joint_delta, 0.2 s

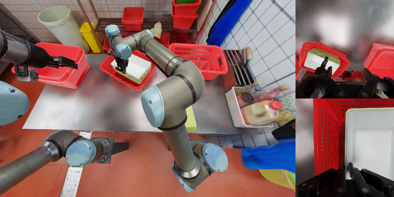R joints 122 -46 55 -98 -87 154, 580 203 128, -5 2 -100, 85 -52 -5, 13. L joints 71 -127 113 -104 -82 -15, 374 381 406, 47 -1 -88, 2 100 0, 87. Camera 57 -12 753, 41 2 -91, 2 -100 -1

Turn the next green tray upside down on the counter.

R508490496501475509487
